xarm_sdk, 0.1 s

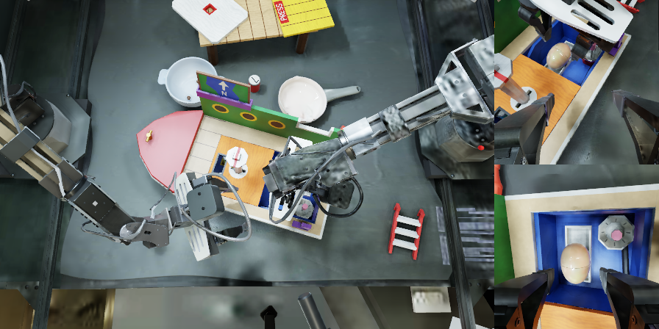R -111 -76 68, 21 -18 -96, -92 29 -25, 51. L -178 31 115, 26 -81 -53, -95 -31 0, 62. Camera -313 20 825, 30 -1 -95, 0 -100 1
right.set_servo_cartesian([-111.1, -76.2, 68.5, -165.2, -5.8, -109.2])
right.set_gripper_position(684)
left.set_servo_cartesian([-178.4, 30.6, 114.5, 179.6, -57.8, -71.6])
left.set_gripper_position(839)

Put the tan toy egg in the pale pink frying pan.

right.set_servo_cartesian([-110.3, -76.4, 68.5, -165.0, -5.9, -109.1])
right.set_gripper_position(685)
left.set_servo_cartesian([-178.1, 30.7, 114.3, 179.9, -57.9, -72.0])
left.set_gripper_position(848)
